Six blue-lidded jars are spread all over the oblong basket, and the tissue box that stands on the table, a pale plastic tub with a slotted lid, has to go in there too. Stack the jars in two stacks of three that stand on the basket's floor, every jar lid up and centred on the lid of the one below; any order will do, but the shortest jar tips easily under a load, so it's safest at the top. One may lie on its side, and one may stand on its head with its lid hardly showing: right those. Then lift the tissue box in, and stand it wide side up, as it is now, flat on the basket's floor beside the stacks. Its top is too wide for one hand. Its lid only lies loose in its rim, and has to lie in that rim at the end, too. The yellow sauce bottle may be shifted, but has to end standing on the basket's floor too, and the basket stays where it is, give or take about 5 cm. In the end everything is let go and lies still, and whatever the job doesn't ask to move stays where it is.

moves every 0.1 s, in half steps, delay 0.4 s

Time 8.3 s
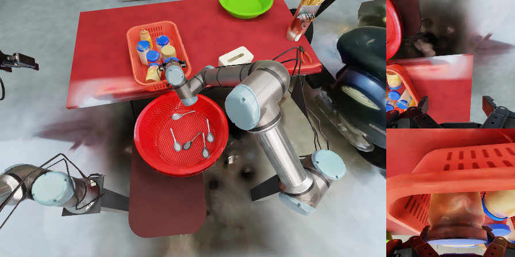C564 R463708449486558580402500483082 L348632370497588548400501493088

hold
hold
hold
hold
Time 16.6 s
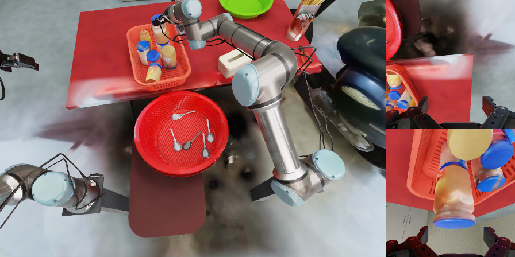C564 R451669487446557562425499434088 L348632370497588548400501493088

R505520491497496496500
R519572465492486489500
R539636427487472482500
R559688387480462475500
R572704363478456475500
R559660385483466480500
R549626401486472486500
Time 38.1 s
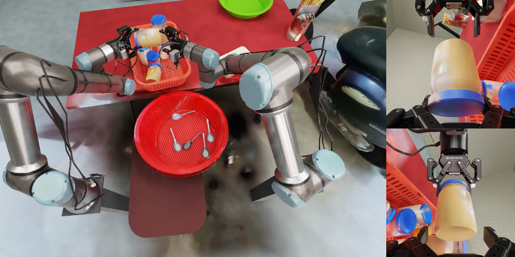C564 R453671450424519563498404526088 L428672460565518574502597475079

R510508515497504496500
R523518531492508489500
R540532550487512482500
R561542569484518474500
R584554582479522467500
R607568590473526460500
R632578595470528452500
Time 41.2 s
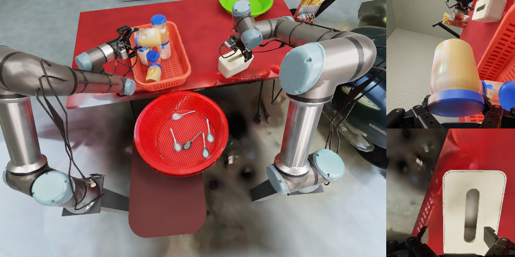C564 R560707457522597514447500585088 L428672460565518574502597475079

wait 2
L500500502500500502490
L501498506502500510490
L502492512505500519490
L503486520509498533490
L504476526515500546490
L504472528519500560490
L502470528521502570490
L500466524522504577490
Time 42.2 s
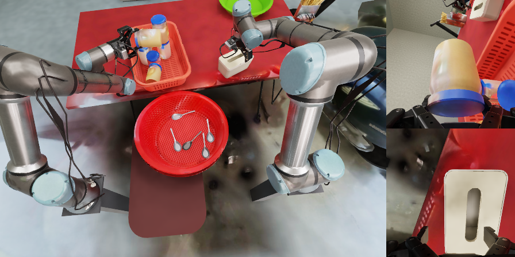C564 R561707456522597513447500585088 L428673461564520574498597475079

L497466519521508582490
L494464513519510584490
L493464505517514584490
L490466500515516581490
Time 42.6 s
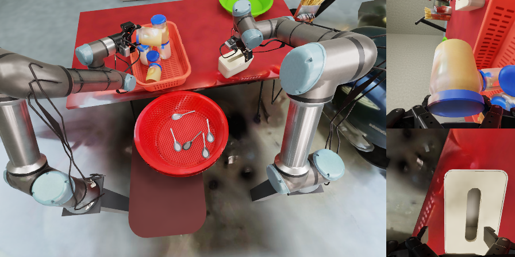C564 R561707456522597513447500585088 L428671464559529576476595482079

L489468496513516573490
L489472494509514559490
L491478495507510543490
L493482497504508528490
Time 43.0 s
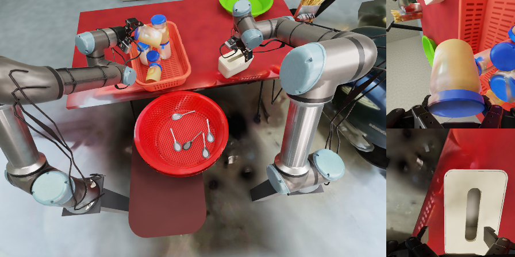C564 R561707456522597514447500585088 L428667466549542576444583491079

L496488499504504515490
L498490498503502508490
L498492500
L500492500
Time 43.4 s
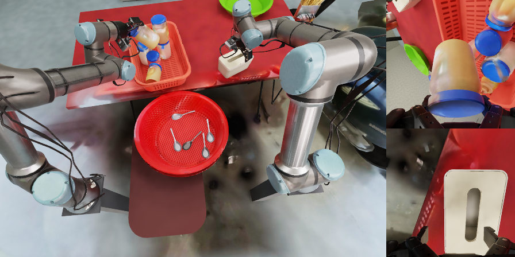C564 R561707456522597513447500585088 L427665465541551576424565498079

L500494500
hold
hold
hold
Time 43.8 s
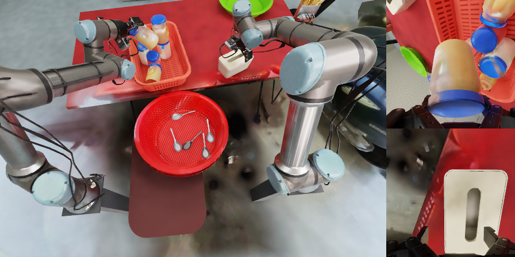C564 R561707456522597513447500585088 L426664465540552576421561499079

hold
hold
L499504504501502504490
L497512519501504516490
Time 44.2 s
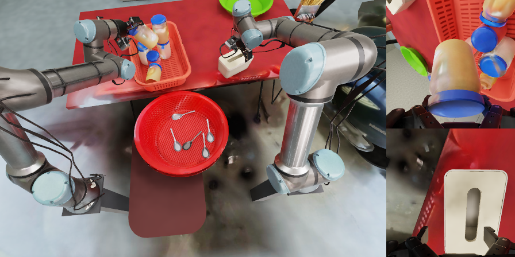C564 R561707456522597514447500585088 L426663465540552576421561500079

L496522539503510534490
L491536560504516552490
L488548577505524568490
L483554586503530581490
L481556586501534587490
L478554582501534585490
L479548570500532575490
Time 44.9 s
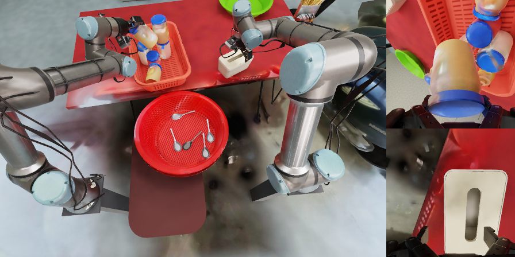C564 R561707456522597514447500585088 L426664469536555575415552503079

L482538553499526557490
L487528534498518539490
L491518520497510523490
L493514509498506512490
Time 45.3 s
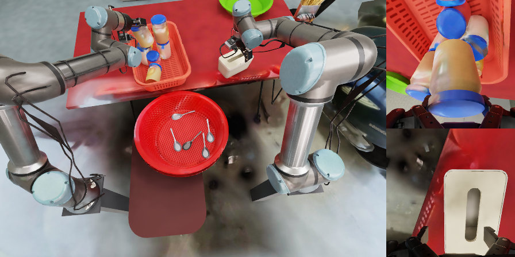C564 R561707456522597514447500585088 L424670479525564572403520516079

L497510505499502506490
L496508503
L498508502
L498506500
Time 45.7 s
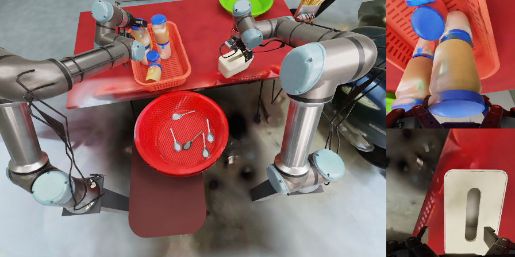C564 R561707456522597513447500585088 L423673484519569570403502524079

L498504500
hold
hold
hold
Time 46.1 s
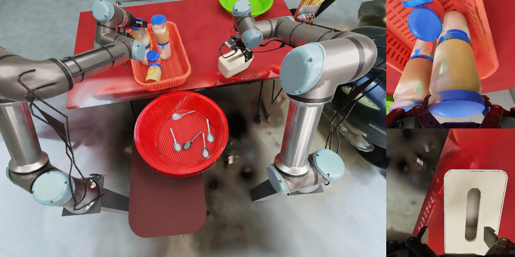C564 R561707456522597513447500585088 L422674485518569570403500525079

hold
L500508500
L500514500
L500518500
L500520500
L502518500
L502516498
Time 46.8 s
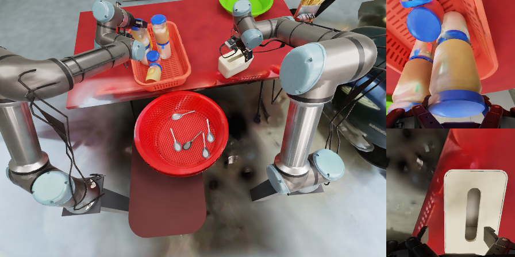C564 R561707456522597513447500585088 L422674485518569570403500525079

L502512498
L502508498
L502506500500500500514
L502504500500500500509
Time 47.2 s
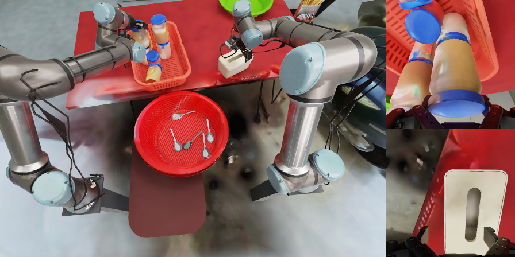C564 R561707456522597513447500585088 L422677485518569570403500525079

L502502500500500500509
L502500500500500500509
L500500500500500500508
L500500500
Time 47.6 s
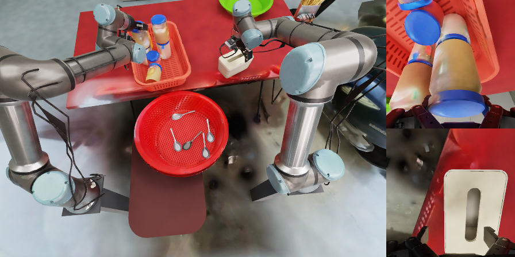C564 R561707456522597513447500585088 L422678485518569570403500525079

L496496488
L492494477
L491490467
L490484459
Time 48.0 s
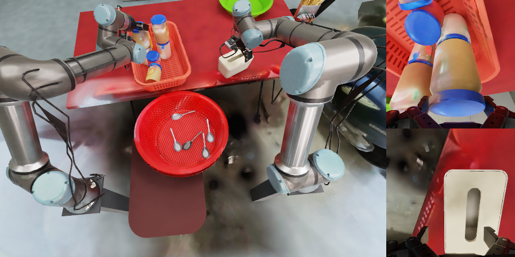C564 R561707456522597513447500585088 L422678485518569570403500525088

L490484459
L490484459
L490482461
L490482461
L490480463
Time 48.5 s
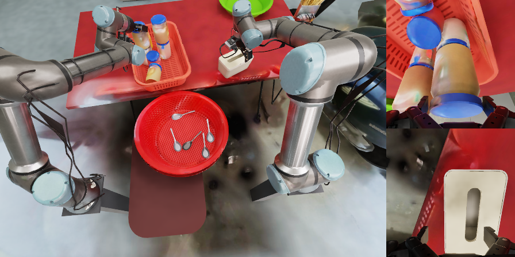C564 R561707456522597513447500585088 L421678481518570569403500525088

L490482465
L491482469
L492484473
L492484475
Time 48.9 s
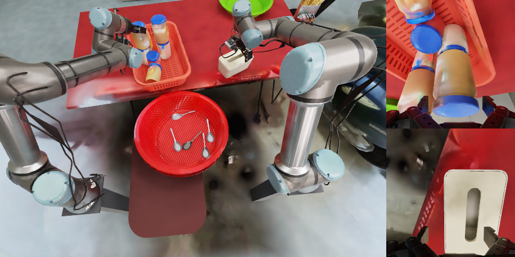C564 R561707456522597513447500585088 L420676476518570569403500525088

L492478475
L492472473
L491466471
L491462469
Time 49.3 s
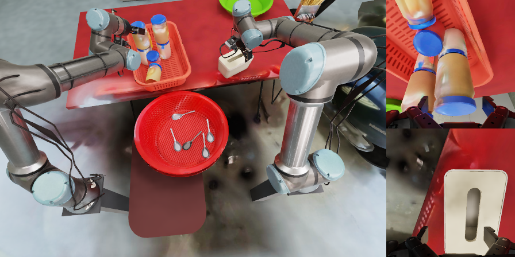C564 R561707456522597513447500585088 L419675473518570569403500525088

L494468475
L495476483
L496484490
L497490494
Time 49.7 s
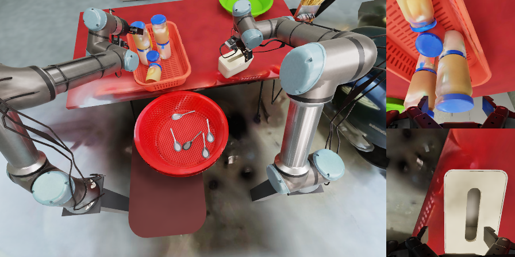C564 R561707456522597513447500585088 L418672470518570570403500525088

L497494496
L500496498
hold
hold
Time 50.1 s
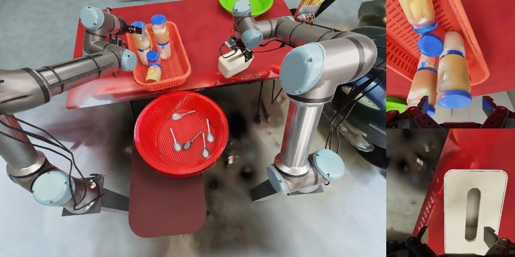C564 R561707456522597513447500585088 L418669467518570570403500525088

hold
hold
L502506502498498500500
L507520503496492499500
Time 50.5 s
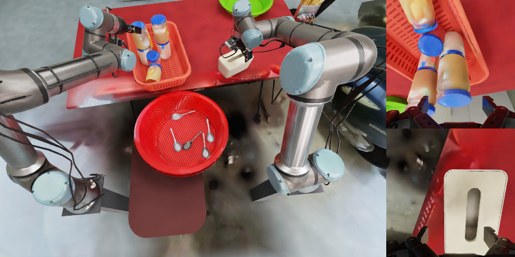C564 R561707456522597513447500585088 L417668467518569570403500525088

L515542506491480497500
L526568508486468498500
L535594507483456497500
L543612505482446499500
L551624502484438501500
L554628498488432502500
L558626493494430503500
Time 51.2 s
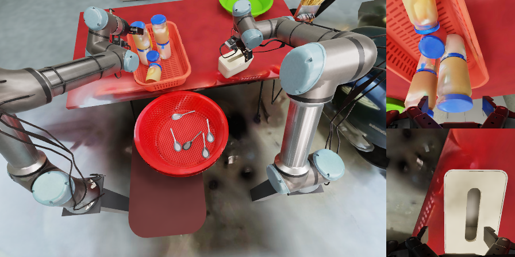C564 R561707456522597513447500585088 L419672467514572568402502518088

L559620489501430506500
L558608485507434507500
L556594485511442508500
L550578484515450508500
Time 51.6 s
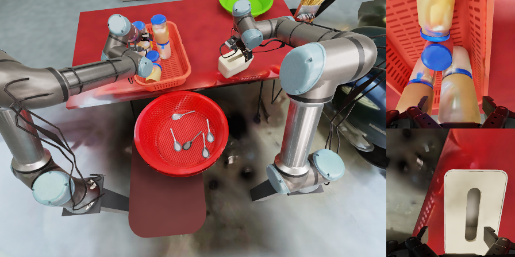C564 R561707456522597513447500585088 L425687467497576564400502493088

L545562487515460508500
L533544489513472506500
L523528492509482503500
L514518496504490501500
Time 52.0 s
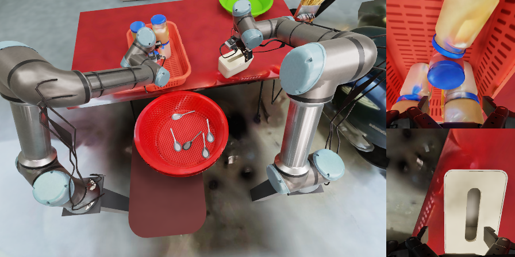C564 R561707456522597513447500585088 L431699466480576562405500468088

L508510499502494502500
L504506499
L502504502
hold
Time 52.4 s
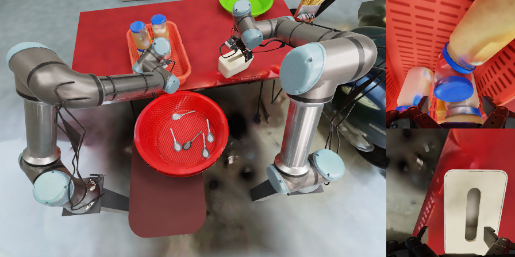C564 R561707456522597513447500585088 L436706464467571562412500453088

hold
hold
hold
hold
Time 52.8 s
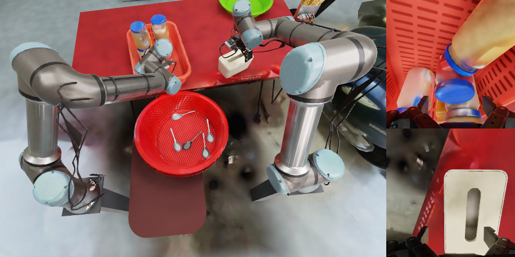C564 R561707456522597513447500585088 L436706464466571562413500452088

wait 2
L497508505
L494514511
L489524518
L485530523
L484532525
L486534526
L486532525
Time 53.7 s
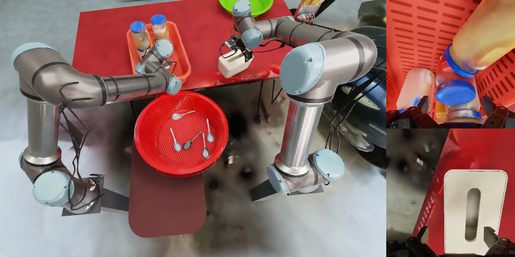C564 R561707456522597513447500585088 L436707465465570562413500451088

L488530524
L487528522
L491522518
L492516513
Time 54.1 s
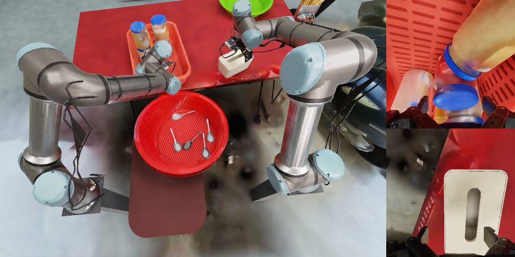C564 R561707456522597513447500585088 L435711467465570562413500451088

L495510509
L497506505500500498460
L498502502500500498460
L498502502500500498460
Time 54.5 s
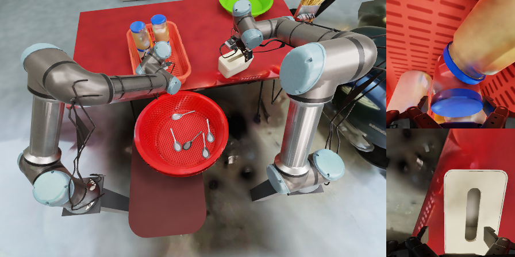C564 R561707456522597513447500585088 L433714470465570562413500451088

hold
L508496501500500500460
L520488501500500500460
L522486501500500500460
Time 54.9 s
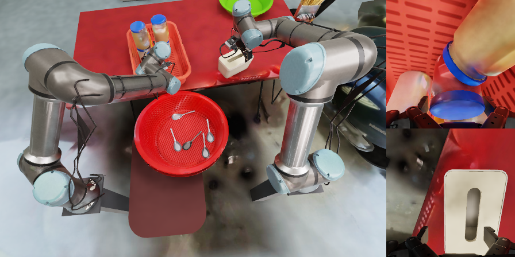C564 R561707456522597513447500585088 L433715471466571562413500451082

L528478500
L530472497
L528468498
L522472499
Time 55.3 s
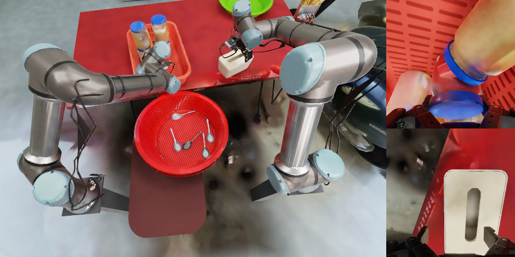C564 R561707456522597513447500585088 L433715471466571562413500452077

L516476499
L510482500
L506486499
L504488499
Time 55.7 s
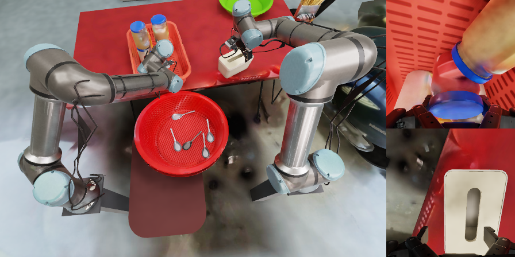C564 R561707456522597513447500585088 L436714471466571562413500452077

L502492500
L502494500
hold
hold
